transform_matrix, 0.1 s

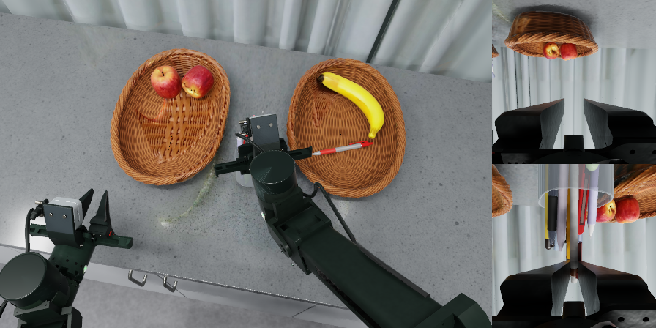R 444 39 163, 88 33 -34, -34 94 3, 8. L 284 292 159, 98 0 -19, 0 100 -1, 25. Camera 93 10 775, 42 5 -90, 14 -99 1
right matrix: -0.327 -0.345 0.880 0.444 -0.093 0.938 0.333 0.039 -0.940 0.027 -0.339 0.163; gripper: 0.008
left matrix: -0.192 0.003 0.981 0.284 -0.008 1.000 -0.005 0.292 -0.981 -0.008 -0.192 0.159; gripper: 0.025

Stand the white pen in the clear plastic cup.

right matrix: -0.309 -0.353 0.883 0.444 -0.070 0.934 0.349 0.041 -0.948 0.047 -0.314 0.158; gripper: 0.000
left matrix: -0.194 0.003 0.981 0.284 -0.008 1.000 -0.005 0.292 -0.981 -0.009 -0.194 0.159
